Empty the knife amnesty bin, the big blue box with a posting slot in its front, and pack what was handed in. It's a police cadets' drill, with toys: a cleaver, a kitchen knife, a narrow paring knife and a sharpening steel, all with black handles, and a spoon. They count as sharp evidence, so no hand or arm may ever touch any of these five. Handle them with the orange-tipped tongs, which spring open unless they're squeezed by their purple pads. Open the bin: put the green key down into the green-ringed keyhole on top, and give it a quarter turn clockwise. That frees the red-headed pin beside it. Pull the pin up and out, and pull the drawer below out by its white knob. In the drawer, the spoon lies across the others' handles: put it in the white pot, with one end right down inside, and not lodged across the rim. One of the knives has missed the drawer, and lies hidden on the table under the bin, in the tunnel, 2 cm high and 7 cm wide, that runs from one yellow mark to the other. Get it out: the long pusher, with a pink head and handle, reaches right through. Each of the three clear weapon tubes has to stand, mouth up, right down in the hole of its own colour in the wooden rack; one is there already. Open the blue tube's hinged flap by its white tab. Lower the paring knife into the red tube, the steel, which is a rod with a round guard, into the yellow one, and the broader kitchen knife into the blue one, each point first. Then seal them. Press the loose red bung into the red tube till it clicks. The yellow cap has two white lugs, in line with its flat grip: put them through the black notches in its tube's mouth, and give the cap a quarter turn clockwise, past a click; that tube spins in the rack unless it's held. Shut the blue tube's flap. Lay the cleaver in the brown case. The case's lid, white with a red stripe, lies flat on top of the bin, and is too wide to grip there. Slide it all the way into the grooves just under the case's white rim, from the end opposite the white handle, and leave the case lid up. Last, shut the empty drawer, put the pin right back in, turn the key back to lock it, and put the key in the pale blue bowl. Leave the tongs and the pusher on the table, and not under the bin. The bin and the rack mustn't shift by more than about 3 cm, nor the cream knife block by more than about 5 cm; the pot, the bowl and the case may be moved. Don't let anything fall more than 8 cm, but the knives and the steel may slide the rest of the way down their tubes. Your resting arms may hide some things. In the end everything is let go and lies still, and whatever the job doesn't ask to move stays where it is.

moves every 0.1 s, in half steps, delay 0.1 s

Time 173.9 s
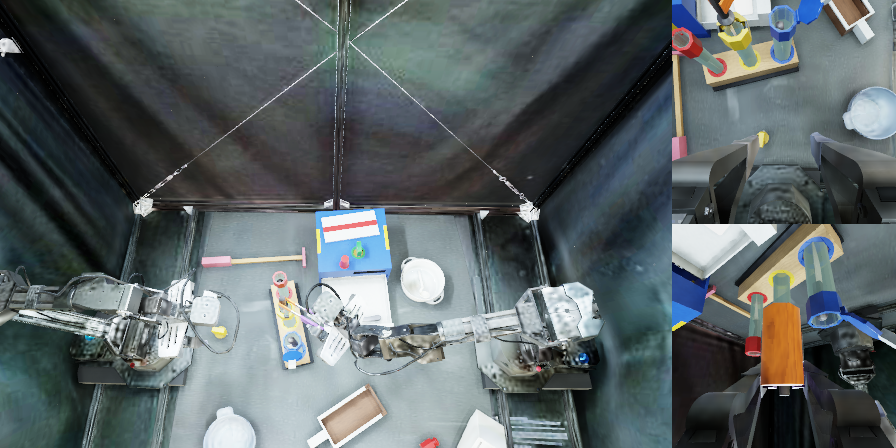C563 R489753315436565541445498416027 L434744307543590500500500600045

R505532502501500493490
R505530502501500493490
R505532502500500491490
R504530503501500493490
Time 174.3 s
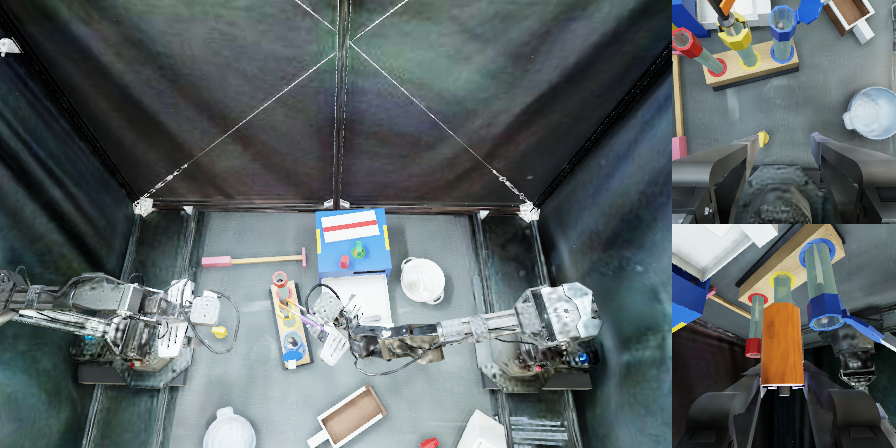C563 R489754315436565541445499416027 L434744307543590500500500600045

R504524503501500493490
R502512504
R501506502
hold
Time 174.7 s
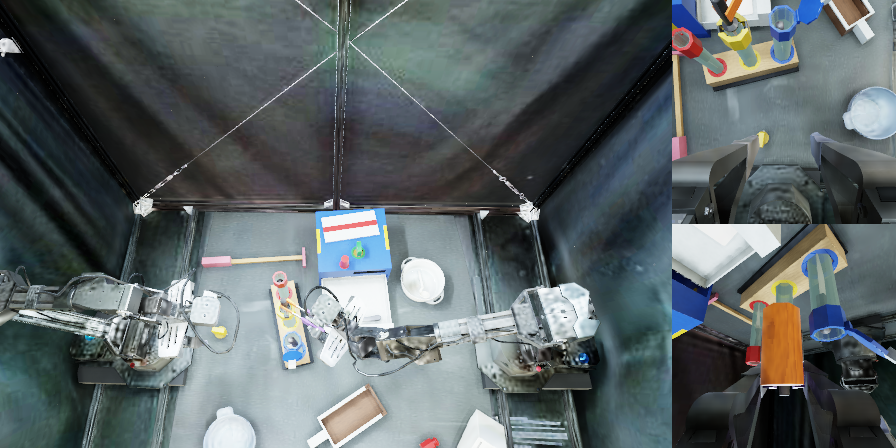C563 R489757315438567541445501416027 L434744307543590500500500600045

hold
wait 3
R498504501
R498510501
R500514500
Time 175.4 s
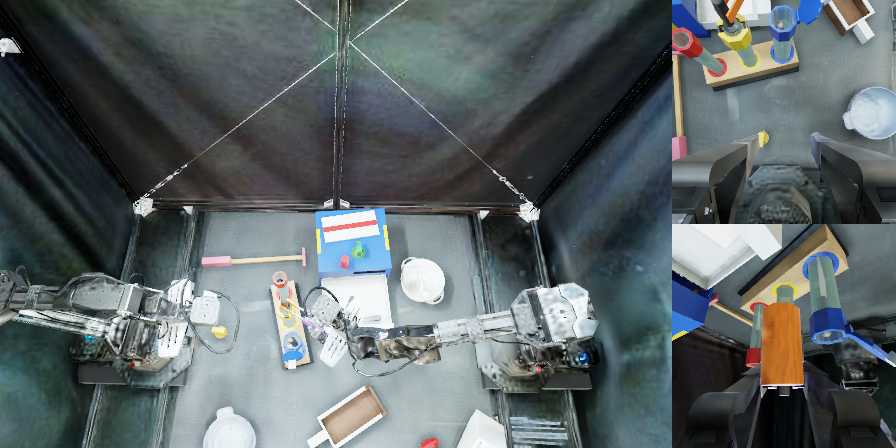C563 R489757315439568541446501416027 L434744307543590500500500600045

R503514501
R503518501
R501518502501500502490
R502516499
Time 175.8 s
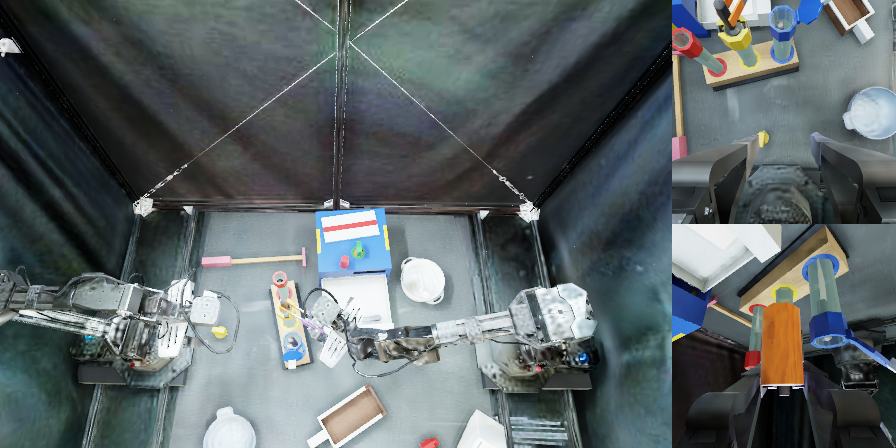C563 R489759315438567541446501416027 L434744307543590500500500600045

R502510499
R503508501
R503504501
R503504501
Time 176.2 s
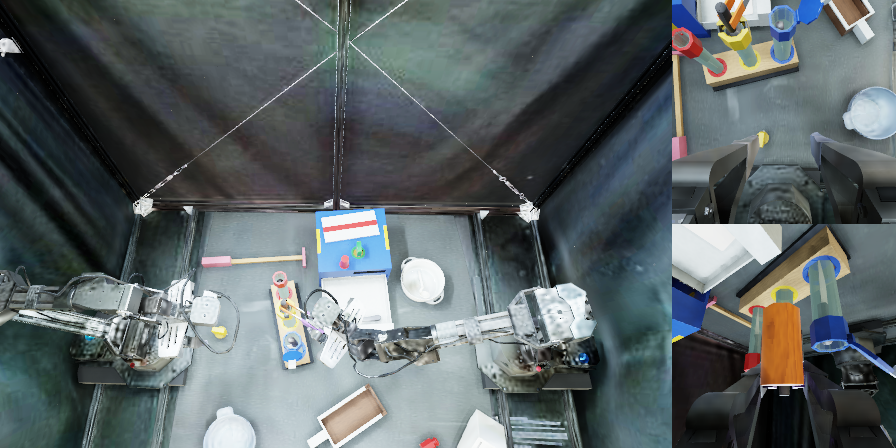C563 R489761315438567541446501416027 L434744307543590500500500600045

R503504501
hold
hold
hold
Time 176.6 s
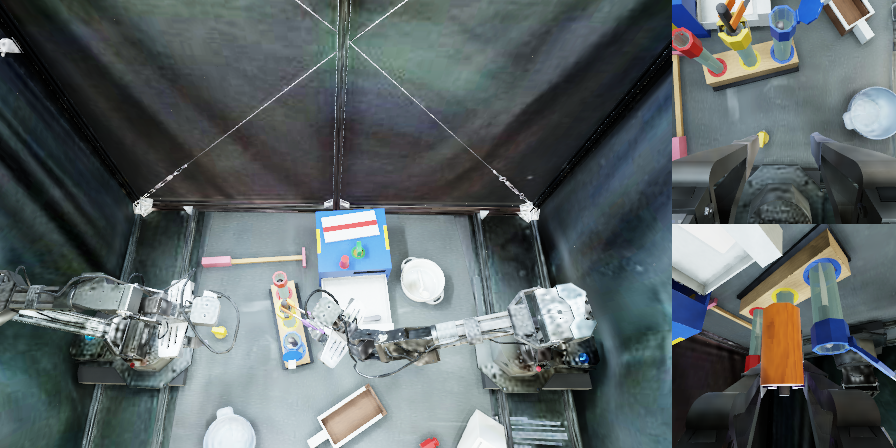C563 R489761315438567541446501416027 L434744307543590500500500600045

hold
R500498500500500500514
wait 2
R500500500500500500490
R500498500500500500489
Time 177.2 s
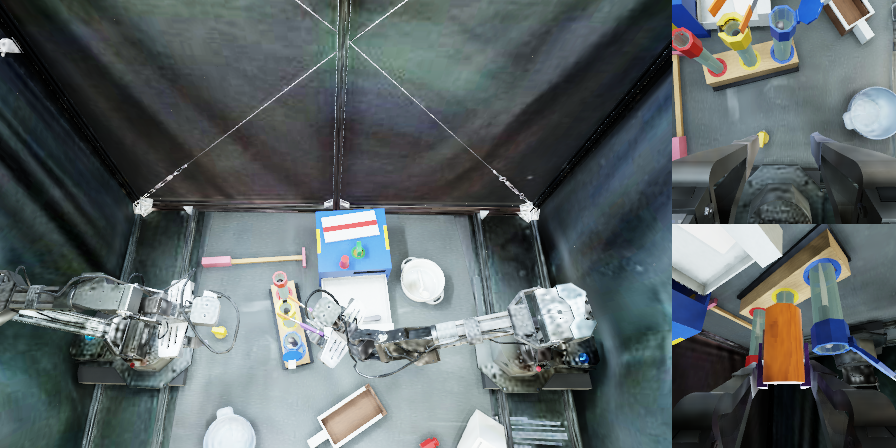C563 R490761315438567541446501416040 L434744307543590500500500600045

R500500500500500500492
hold
hold
hold
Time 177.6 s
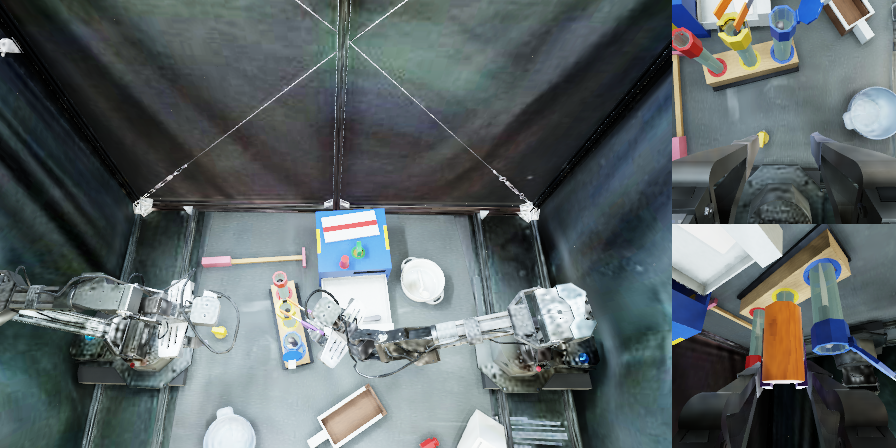C563 R490761315438567541446501416034 L434744307543590500500500600045

R500474500500500500507
R500446500
R501420502498500501500
R504406503496498502500
R516430506496492495500
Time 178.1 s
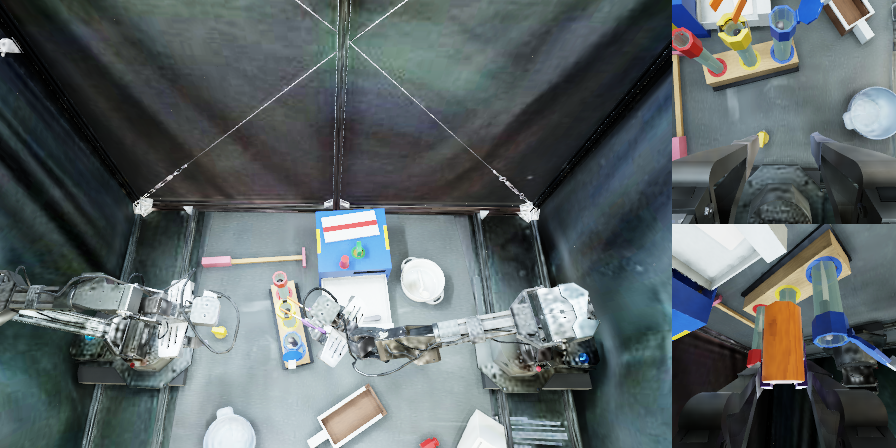C563 R490756315440569541447504415034 L434744307543590500500500600045

R530456512493490490500
R554490521492482477500
R571508524487476468500
R588528527485472459500
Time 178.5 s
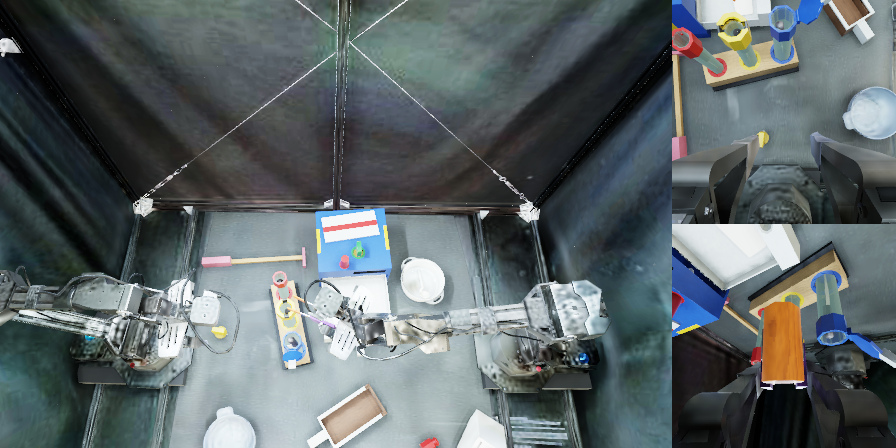C563 R496752316444575535455507411034 L434744307543590500500500600045

R598540529485472454500
R601542527484470452500
R602542524483470450500
R600542523484470452500
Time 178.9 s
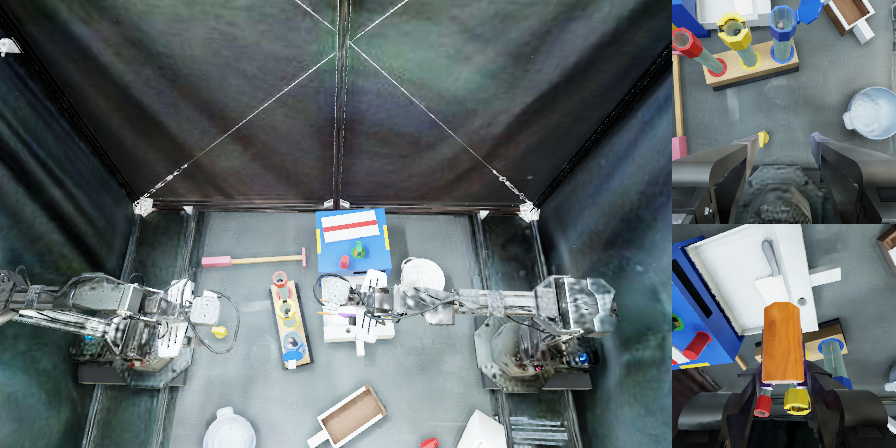C563 R515761322467593518479511403034 L434744307543590500500500600045

R597542523484470452500
R587540521486474456500
R577540519487478459500
R556546511491484471500
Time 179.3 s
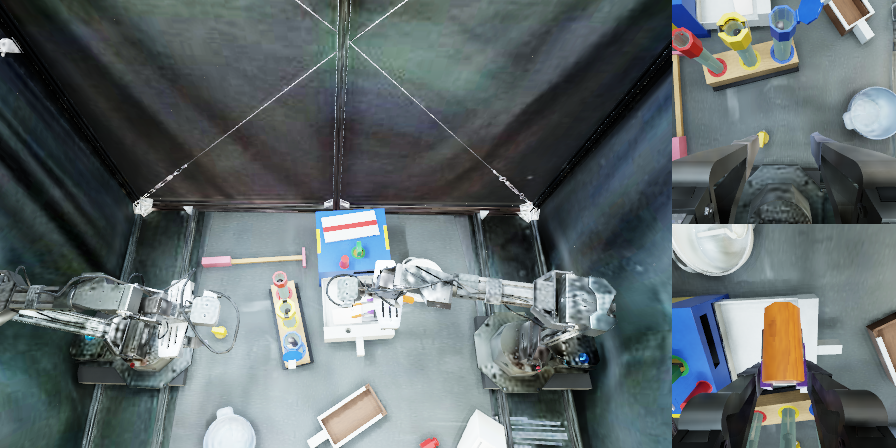C563 R532767326492599507501507400034 L434744307543590500500500600045

R538552506492490479500
R520552500495496489500
R508548498496498495500
R504532498
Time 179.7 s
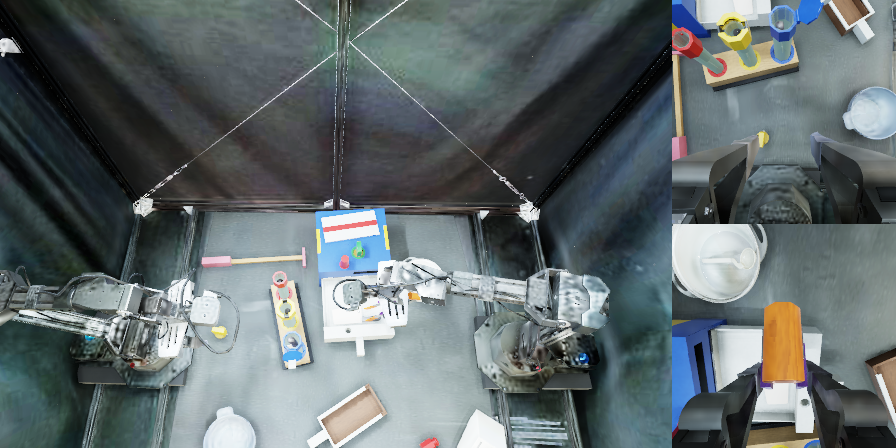C563 R539774327502600504508503400034 L434744307543590500500500600045

R502518499
R502510499
R502508499
R503508496
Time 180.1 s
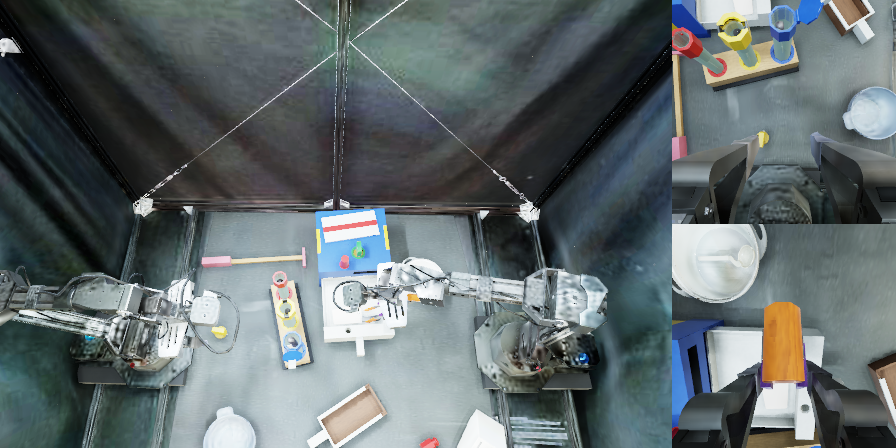C563 R539777327502600503508503400034 L434744307543590500500500600045

R503508496
R502506499
hold
hold
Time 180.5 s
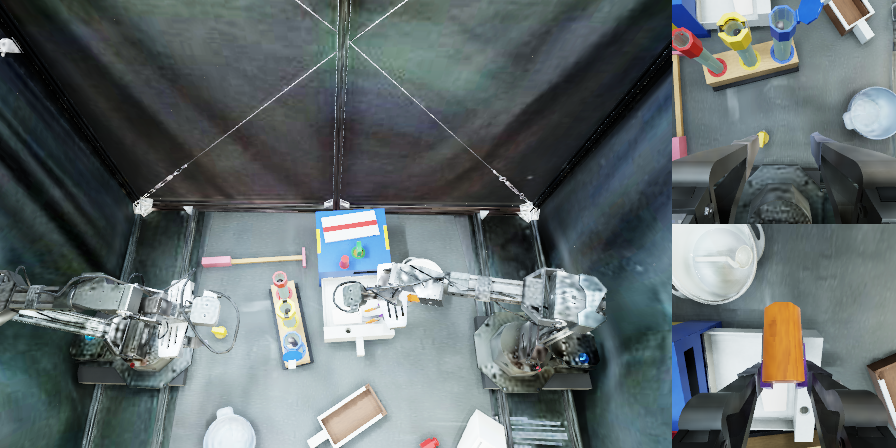C563 R539778327503600502508502400034 L434744307543590500500500600045

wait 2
R502510499501500497504
R502518499
R500516500
R499514498501500497500
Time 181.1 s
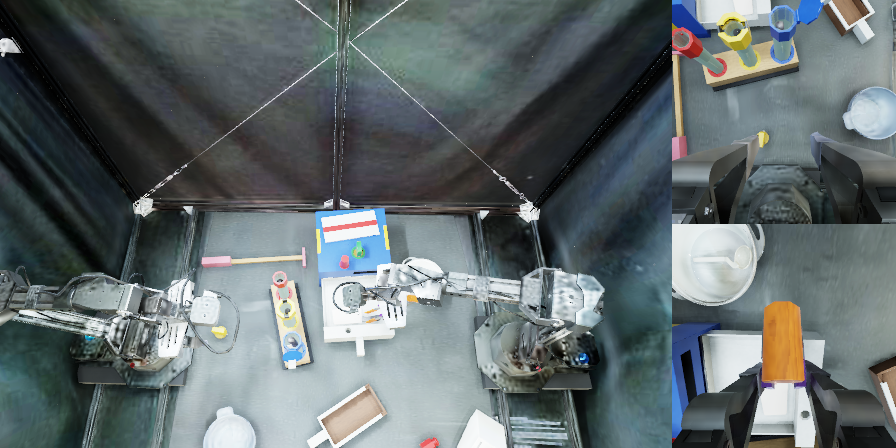C563 R539779327504600502508502400031 L434744307543590500500500600045

R502516499
R501516497503500496500
R502516499
R501518497
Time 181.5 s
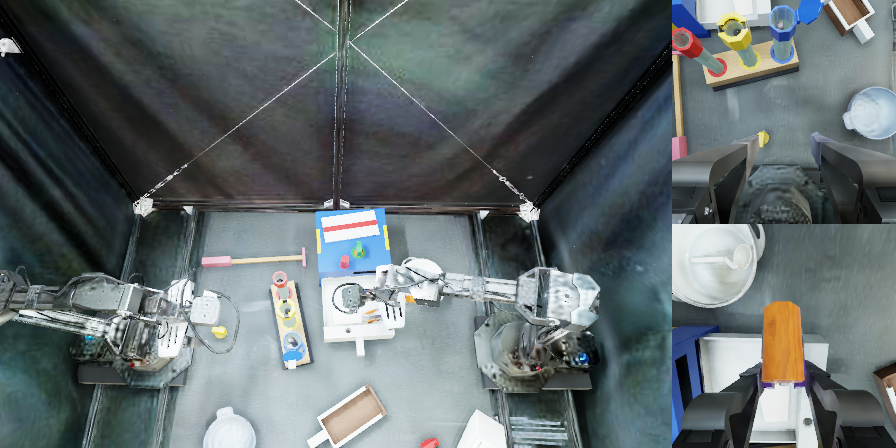C563 R539782328505600503508502400031 L434744307543590500500500600045

R500516496
R500510496
R500506496
R500502496
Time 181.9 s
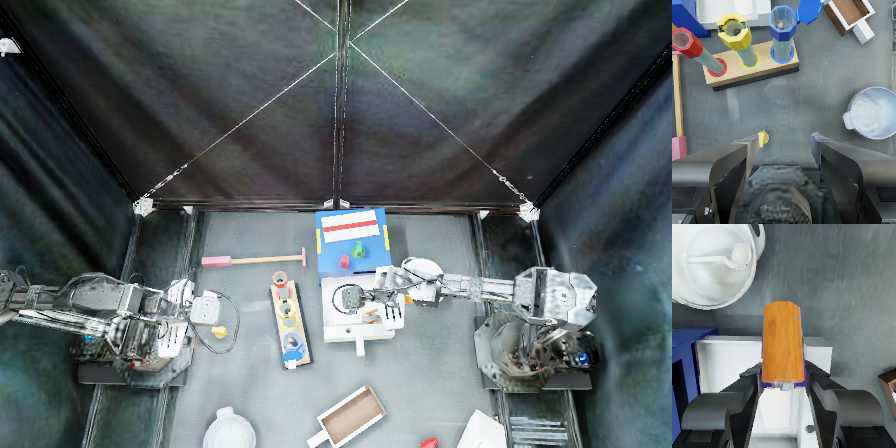C563 R539784328506600503508502400031 L434744307543590500500500600045

R500500496
R500500496
R498500496
R498500496
R498500496
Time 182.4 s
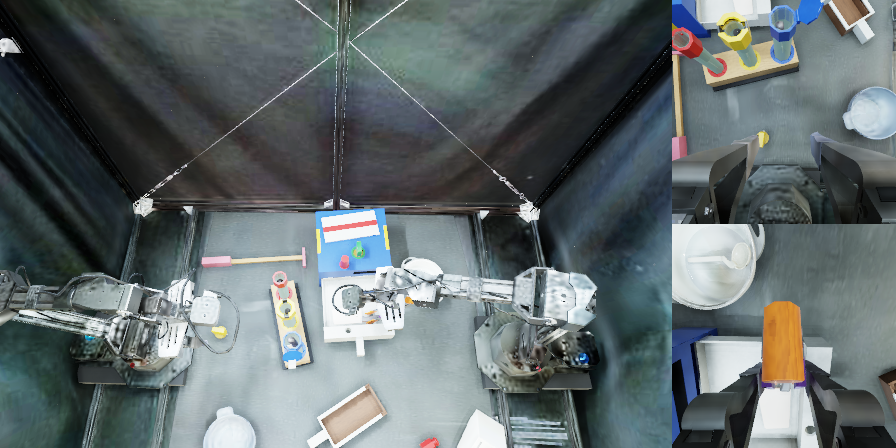C563 R539785328506600503508503400031 L434744307543590500500500600045

hold
hold
R499500498501500497490
hold
R498498501500500500473
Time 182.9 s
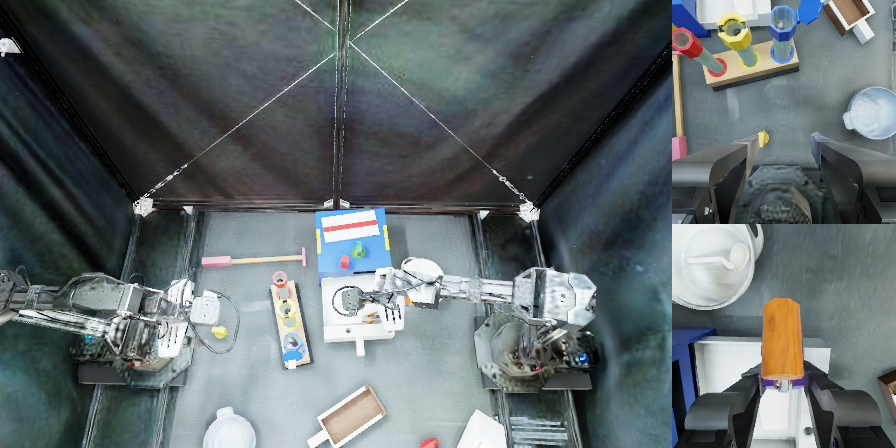C563 R540785327507600503508503400028 L434744307543590500500500600045

R498498501500500500474
R496498502500500500475
R496498502500500500475
R499474503
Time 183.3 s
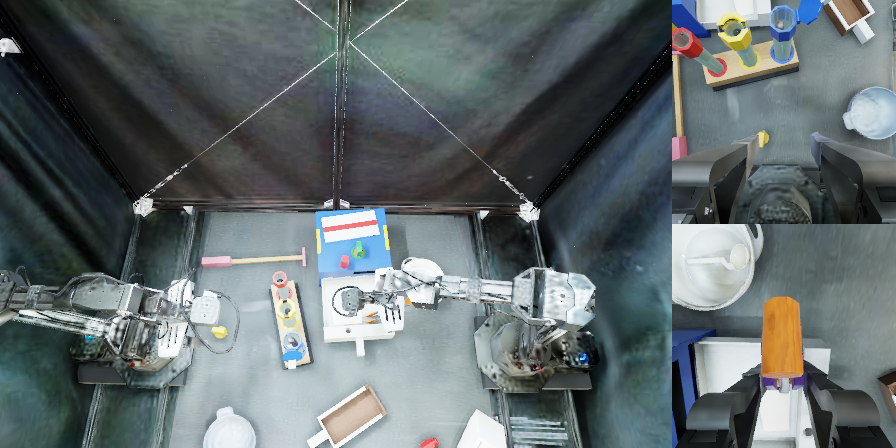C563 R540785327507600504508503400027 L434744307543590500500500600045

R499448503
R497428495500498504490
R495414485501494506490
R494424454501486506490
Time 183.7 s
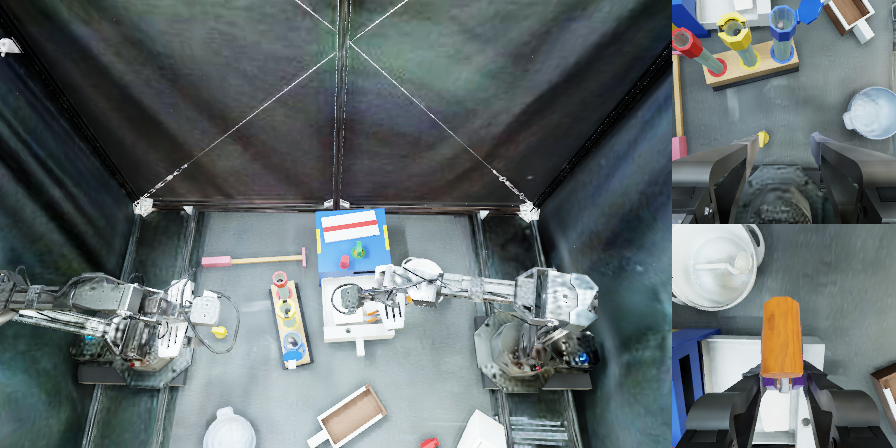C563 R540778327509600503508502400027 L434744307543590500500500600045

R493436426500478504490
R491456387500472504490
R488470364500470504490
R489484350500468504490
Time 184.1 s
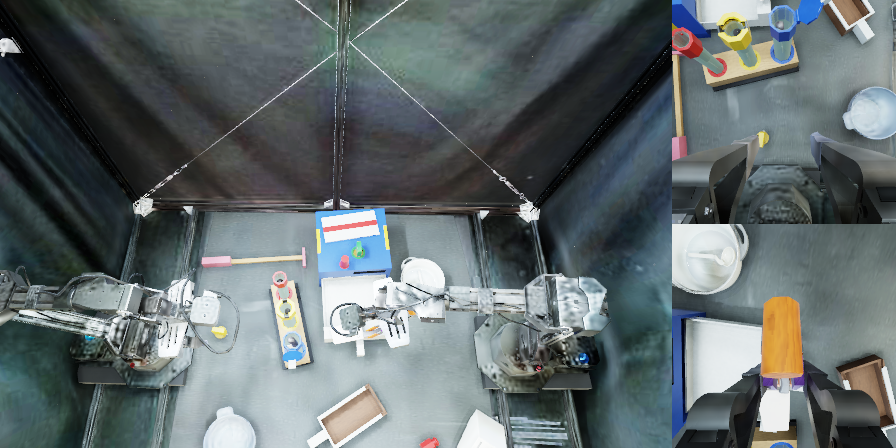C563 R539771316508600504519502402027 L434744307543590500500500600045

R490496348500468504490
R490514358499470503490
R489530366499470503490
R489542397499474503490
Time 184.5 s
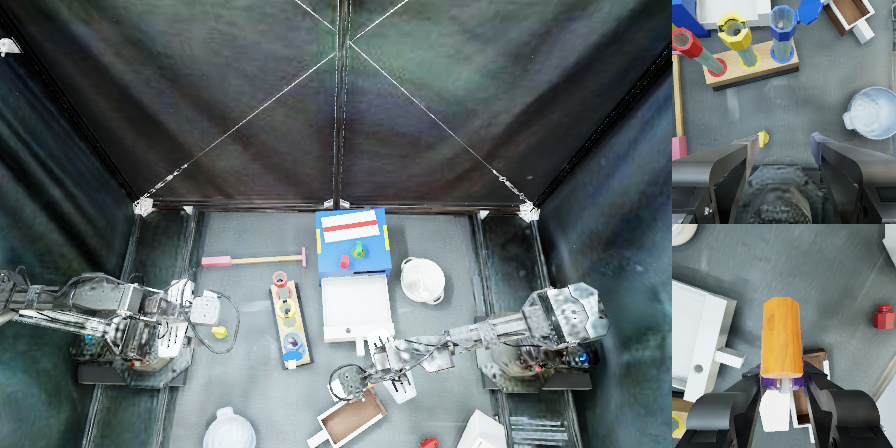C563 R537772286506600506540503408027 L434744307543590500500500600045

R491548425500480500490
R493544461500490500490
R495538485
R496520497
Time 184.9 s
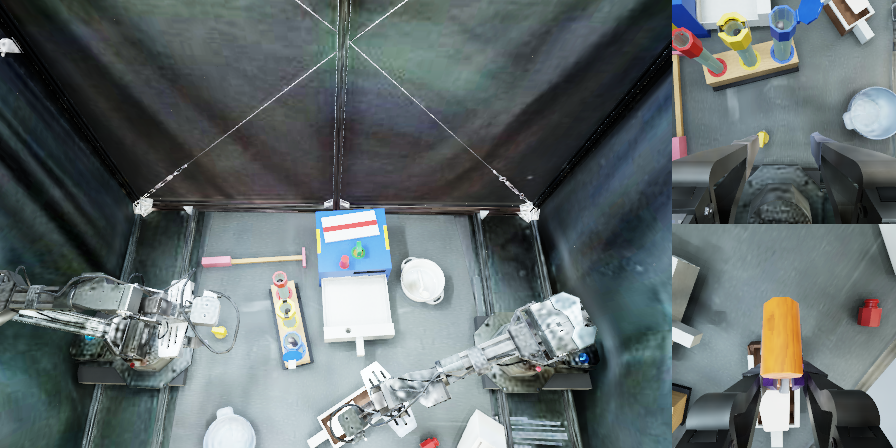C563 R535780274505600506551503414027 L434744307543590500500500600045

R503512501
R505506502
R505504502
R505502502
